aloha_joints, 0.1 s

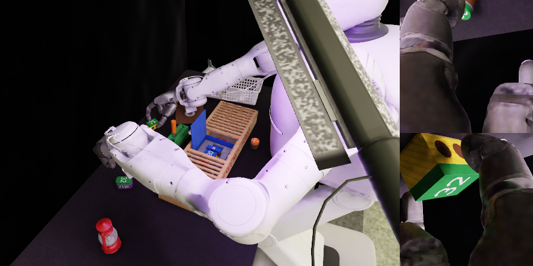R joints 70 -11 0 38 -75 -11 -17, 637 -47 25, 21 46 -86, -91 42 0, 45, tips -52 -67 201, -50 -124 201, -26 -77 96, -5 -81 91, 14 -87 80. L joints 52 -50 44 80 -107 27 -5, 557 256 143, 6 -33 -94, 98 17 0, 60, tips -49 61 200, -48 131 199, -22 72 103, -2 75 100, 16 82 88. Camera 82 756 804, 30 -69 -66, -91 -40 1
[0.909, -0.876, 0.762, 1.399, -1.865, 0.470, -0.090, 0.64, -0.049, 0.061, 0.200, -0.048, 0.131, 0.199, -0.022, 0.072, 0.103, -0.002, 0.075, 0.100, 0.016, 0.082, 0.088, 1.222, -0.186, -0.007, 0.668, -1.306, -0.192, -0.292, 0.48, -0.052, -0.067, 0.201, -0.050, -0.124, 0.201, -0.026, -0.077, 0.096, -0.005, -0.081, 0.091, 0.014, -0.087, 0.080]

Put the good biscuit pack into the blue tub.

[0.909, -0.876, 0.762, 1.399, -1.865, 0.470, -0.090, 0.65, -0.049, 0.062, 0.200, -0.048, 0.130, 0.199, -0.022, 0.072, 0.103, -0.002, 0.075, 0.100, 0.016, 0.082, 0.088, 1.217, -0.168, -0.007, 0.633, -1.305, -0.192, -0.273, 0.47, -0.052, -0.067, 0.201, -0.050, -0.124, 0.202, -0.026, -0.077, 0.096, -0.005, -0.081, 0.091, 0.014, -0.087, 0.080]
